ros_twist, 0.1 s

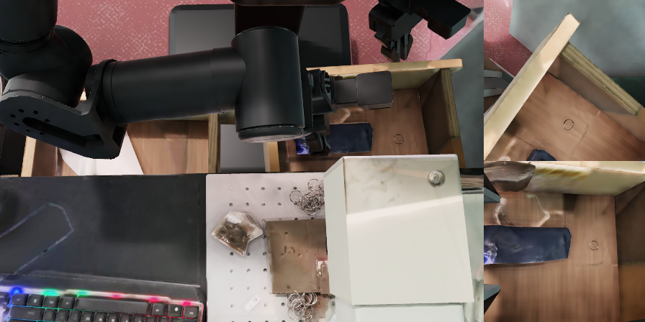R 115 74 -71, -1 36 -93, 100 0 -1, 81. L -31 233 -109, 35 28 -89, 61 -79 0, 12. Camera 323 -71 694, -19 0 -98, 2 100 0

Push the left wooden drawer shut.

right_twist: {linear: {x: 0.021, y: -0.264, z: 0.130}, angular: {x: 0.04, y: 0.00, z: -0.37}}
right_gripper: {position: 0.082}
left_twist: {linear: {x: 0.173, y: 0.001, z: 0.000}, angular: {x: 0.00, y: 0.00, z: 0.00}}
left_gripper: {position: 0.010}
